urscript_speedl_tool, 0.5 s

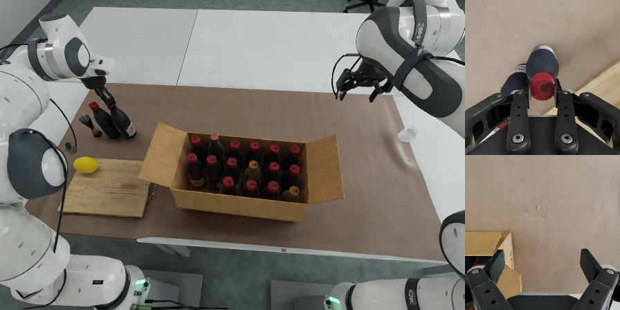R 383 539 532, 1 100 0, 99 -1 -11, 88. L -494 677 649, -1 100 -1, 71 0 -71, 32. Camera 871, -1 85 52, 100 1 0

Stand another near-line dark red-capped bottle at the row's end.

speedl(in_tool([0.000, 0.000, 0.000, 0.00, 0.00, 0.00]), a=5) # right
rq_move(0) # right
speedl(in_tool([0.000, 0.001, 0.001, 0.00, 0.00, 0.00]), a=5) # left
rq_move(254) # left
